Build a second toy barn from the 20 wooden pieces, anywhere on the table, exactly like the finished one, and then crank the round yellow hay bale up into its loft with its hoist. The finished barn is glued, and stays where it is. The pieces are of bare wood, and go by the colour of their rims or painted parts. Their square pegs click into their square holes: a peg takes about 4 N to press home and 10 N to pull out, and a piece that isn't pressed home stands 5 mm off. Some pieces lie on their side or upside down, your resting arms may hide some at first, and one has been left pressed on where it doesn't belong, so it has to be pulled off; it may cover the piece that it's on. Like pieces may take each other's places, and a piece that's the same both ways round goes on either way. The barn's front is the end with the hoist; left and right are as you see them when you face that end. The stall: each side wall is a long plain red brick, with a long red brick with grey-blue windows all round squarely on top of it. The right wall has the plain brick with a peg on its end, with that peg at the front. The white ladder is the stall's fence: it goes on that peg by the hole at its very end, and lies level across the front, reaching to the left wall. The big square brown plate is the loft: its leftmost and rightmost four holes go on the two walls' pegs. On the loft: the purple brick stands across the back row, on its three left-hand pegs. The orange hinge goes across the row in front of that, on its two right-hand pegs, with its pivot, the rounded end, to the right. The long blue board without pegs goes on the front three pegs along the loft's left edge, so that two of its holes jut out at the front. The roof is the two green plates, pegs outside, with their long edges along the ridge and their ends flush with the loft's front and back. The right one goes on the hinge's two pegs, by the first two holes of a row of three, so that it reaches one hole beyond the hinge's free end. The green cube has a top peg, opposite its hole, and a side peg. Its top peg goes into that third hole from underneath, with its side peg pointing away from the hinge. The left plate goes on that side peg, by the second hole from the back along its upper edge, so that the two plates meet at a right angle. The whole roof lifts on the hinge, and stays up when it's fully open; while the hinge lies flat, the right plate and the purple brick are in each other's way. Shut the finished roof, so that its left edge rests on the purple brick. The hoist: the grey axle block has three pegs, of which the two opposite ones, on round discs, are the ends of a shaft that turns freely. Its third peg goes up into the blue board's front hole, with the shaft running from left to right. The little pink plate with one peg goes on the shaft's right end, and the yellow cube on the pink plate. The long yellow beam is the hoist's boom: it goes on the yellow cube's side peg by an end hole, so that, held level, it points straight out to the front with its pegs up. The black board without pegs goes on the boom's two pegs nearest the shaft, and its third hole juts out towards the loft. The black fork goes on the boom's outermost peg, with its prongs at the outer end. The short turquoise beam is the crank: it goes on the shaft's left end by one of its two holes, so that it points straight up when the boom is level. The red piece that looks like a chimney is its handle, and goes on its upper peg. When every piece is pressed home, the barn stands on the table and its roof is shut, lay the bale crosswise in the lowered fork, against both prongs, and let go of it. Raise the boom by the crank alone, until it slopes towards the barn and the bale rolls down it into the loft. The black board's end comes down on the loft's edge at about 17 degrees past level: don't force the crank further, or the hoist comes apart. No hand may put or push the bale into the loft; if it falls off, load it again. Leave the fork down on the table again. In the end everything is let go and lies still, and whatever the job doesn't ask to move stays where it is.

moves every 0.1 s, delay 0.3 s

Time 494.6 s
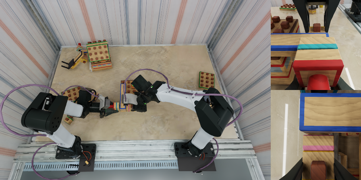C559 R497693335453588500497499600031 L479693334597524503503501400030

R502501500
R502501500
R502501500
hold
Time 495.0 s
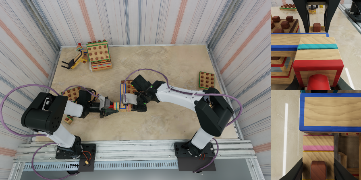C559 R497693335453588499497499600031 L479693334597524503503500400030

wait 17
R501501499499500500514
R501501499499500500513
R501501499499500500512
R494498504502500503500
R493497505503500504500
R493497505503500504500
